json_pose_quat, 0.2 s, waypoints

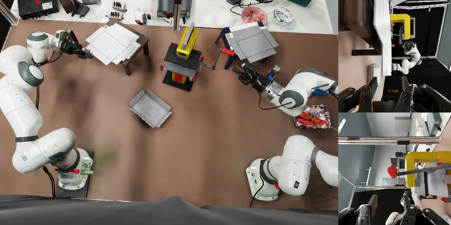R 450 -296 369, 61 79 0, 0 0 -100, 51. L 607 510 172, -27 -96 -1, 0 -1 100, 51. Camera -145 14 1286, 35 0 -94, 5 -100 2
{"right": {"position": [0.450, -0.296, 0.369], "rotation": [0.669, -0.669, 0.229, -0.231], "gripper": 0.051}, "left": {"position": [0.607, 0.510, 0.172], "rotation": [0.696, 0.705, -0.097, -0.099], "gripper": 0.051}}

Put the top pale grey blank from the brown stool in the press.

{"right": {"position": [0.449, -0.296, 0.369]}, "left": {"position": [0.624, 0.502, 0.169], "rotation": [0.703, 0.702, -0.080, -0.084], "gripper": 0.036}}
